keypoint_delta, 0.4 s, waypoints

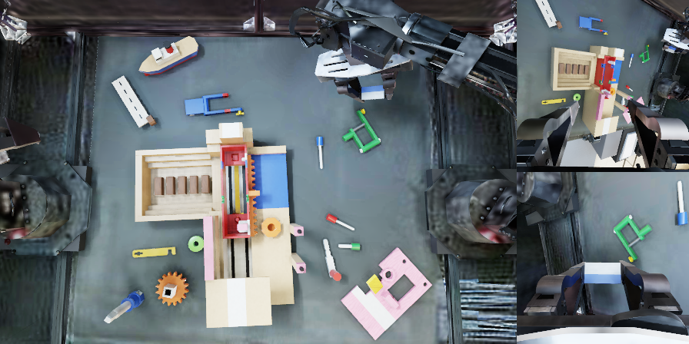R 214 535 212, 55 80 -23, -80 58 13, 40. L -254 305 61, 49 86 11, 84 -50 18, 61. Camera 699, 0 99 12, 100 0 0

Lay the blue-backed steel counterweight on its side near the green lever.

R489543514492505524564460528 L500500500500500500500500500
